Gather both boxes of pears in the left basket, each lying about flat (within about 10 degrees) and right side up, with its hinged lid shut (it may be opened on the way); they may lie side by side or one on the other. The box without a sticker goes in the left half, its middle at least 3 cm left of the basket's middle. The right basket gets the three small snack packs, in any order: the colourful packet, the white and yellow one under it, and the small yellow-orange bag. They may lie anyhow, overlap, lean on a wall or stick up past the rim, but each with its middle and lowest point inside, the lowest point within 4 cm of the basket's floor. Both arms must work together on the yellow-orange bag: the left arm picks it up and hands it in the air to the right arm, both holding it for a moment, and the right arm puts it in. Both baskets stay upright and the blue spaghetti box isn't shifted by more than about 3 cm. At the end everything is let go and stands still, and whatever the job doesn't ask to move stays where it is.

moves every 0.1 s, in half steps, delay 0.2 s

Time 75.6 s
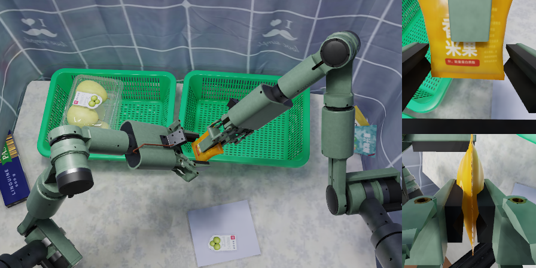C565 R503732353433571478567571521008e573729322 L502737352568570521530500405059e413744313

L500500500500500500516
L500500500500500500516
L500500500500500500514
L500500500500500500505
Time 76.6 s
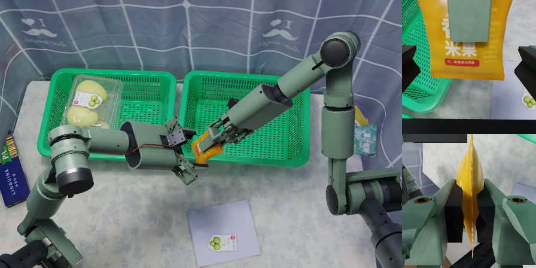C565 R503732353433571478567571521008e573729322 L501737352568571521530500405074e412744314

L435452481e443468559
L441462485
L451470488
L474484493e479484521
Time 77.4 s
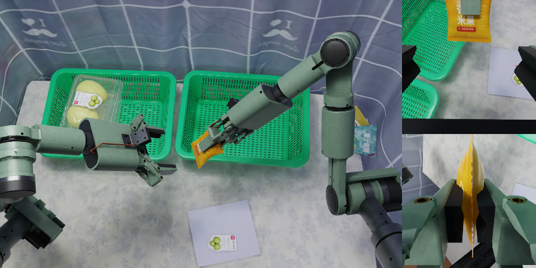C565 R503732353433571478567571521008e573729322 L485725347568570521530500405074e403737325

hold
R498502502e500500500
R498508506504500500500e500504498
R497514514510498500500e498506494
R495522520514496499500e498508492
R495530526518496499500e498512490
R495538532522496497500e497516486
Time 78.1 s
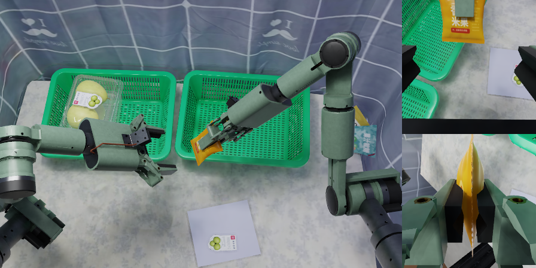C565 R503734355433571481567570526008e573730322 L485725347568570521530500405074e403737325

R496544536526494497500e497518484
R500548540528492495500e497518482
R504552544530490493500e495518482
R506556548534488490500e495520480
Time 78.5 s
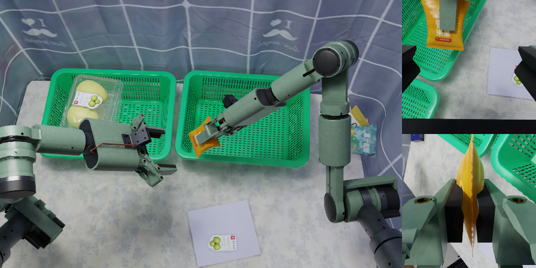C565 R502742363434575491566563541008e572733319 L485725347568570521530500405074e403737325

R510556548534488488500e495522478
R516558549535486484500e495522478
R522558549537484482500e497522476
R526558549537482480500e497522476
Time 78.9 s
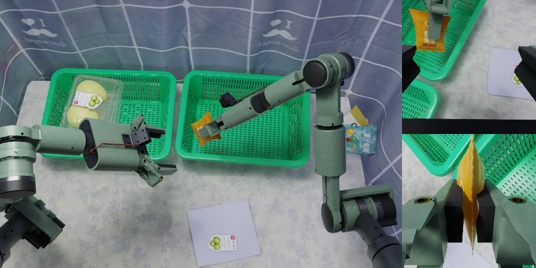C565 R504754373441580505565544562008e571737315 L485725347568570521530500405074e403737325

R530556549535482478500e495520476
R534552545533480476500e495518476
R536548542533480474500e495518476
R538546540531480473500e495518476
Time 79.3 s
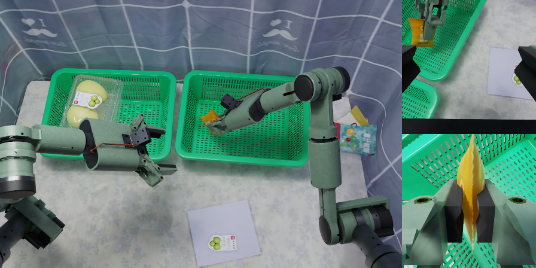C565 R510766384452585521559514580008e571742309 L485725347568570521530500405074e403737325

R540540536527480471500e495516478
R539536532525480471500e495516478
R537530528523480473500e497516478
R535524524521482475500e497514480
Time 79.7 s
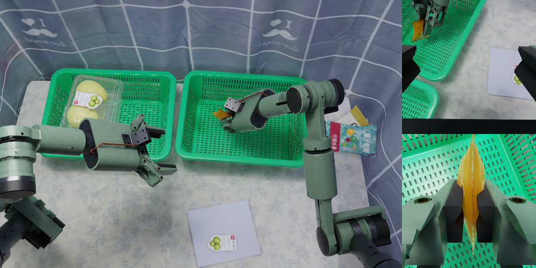C565 R518775393465587534544483588008e570746305 L485725347568570521530500405074e403737325

R531520521517484477500e497512482
R527516517513486481500e497508486
R523512513509488486500e499508488
R516510507507492488500e500506492
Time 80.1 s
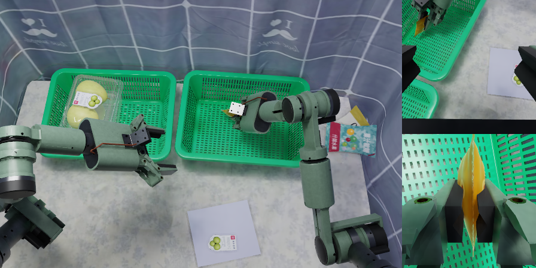C565 R526780398476587543527463589008e569748301 L485725347568570521530500405074e403737325

R508506504504496492500e500504494
Re500500498
hold
hold
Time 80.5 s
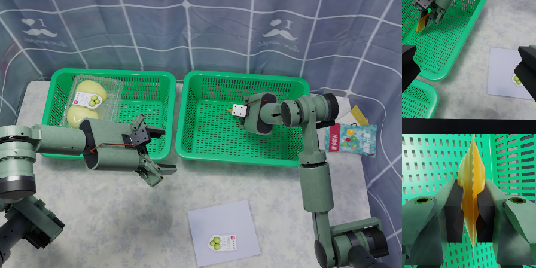C565 R529782400480586546519457588008e569749299 L485725347568570521530500405074e403737325

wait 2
R500500500500500500515
R500500500500500500515
R500500500500500500512
hold
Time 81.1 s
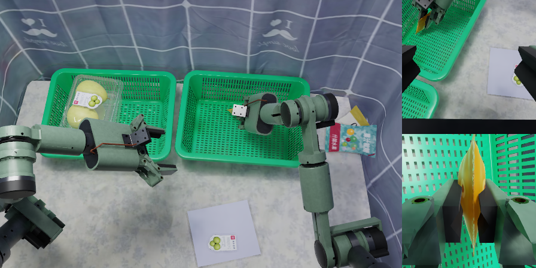C565 R529782400480587546519457588014e569749299 L485725347568570521530500405074e403737325

hold
hold
hold
R506480492502500500516
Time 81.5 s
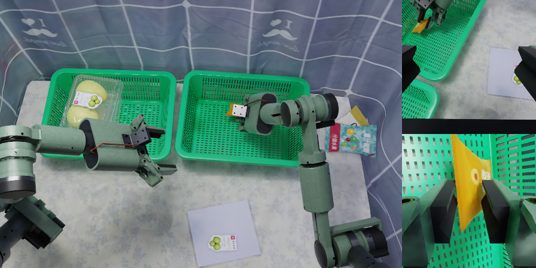C565 R529782400480587546519457588021e569749299 L485725347568570521530500405074e403737325

R513460481502502500516
R533438474502508496518
R549424472504512492510e525490527
R565422483505518488508e532486535
